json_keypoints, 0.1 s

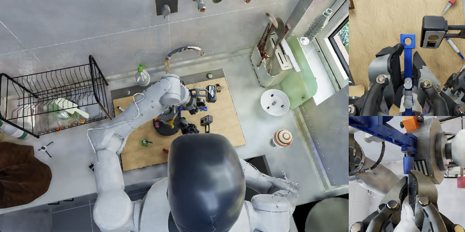R 388 39 200, 67 65 35, -3 50 -87, 0. L 441 -49 207, 3 -52 -85, -100 -2 -2, 10. Camera 50 48 1243, 32 1 -95, 1 -100 -1
{"right": {"points": [306.8, -39.2, 158.4, 388.0, 33.8, 209.1, 387.4, 43.8, 191.8]}, "left": {"points": [437.2, 13.7, 309.3, 425.4, -49.0, 206.5, 455.6, -48.4, 207.1]}}

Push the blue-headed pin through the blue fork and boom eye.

{"right": {"points": [312.9, -40.0, 158.8, 395.1, 32.3, 209.0, 394.5, 42.2, 191.6]}, "left": {"points": [436.7, 13.1, 309.1, 426.2, -49.6, 206.4, 453.5, -49.1, 206.9]}}
